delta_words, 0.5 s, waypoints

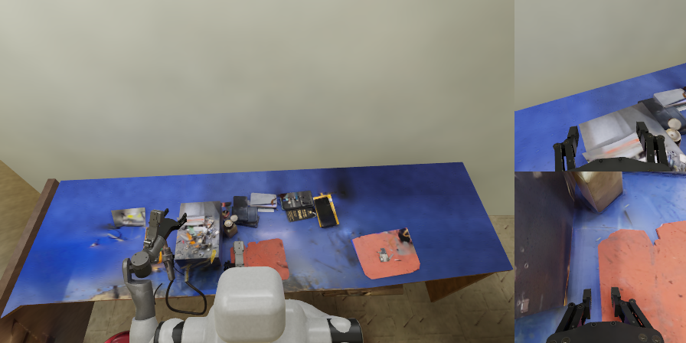R -142 1371 451, -24 75 62, 97 20 12, 25. L -354 1109 567, 25 30 92, 97 -1 -26, 72. Camera 1402, -2 82 57, 100 2 0

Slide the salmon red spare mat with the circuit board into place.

R right 56 up 76 away 2 tipaway 1 tipleft 4 open 25
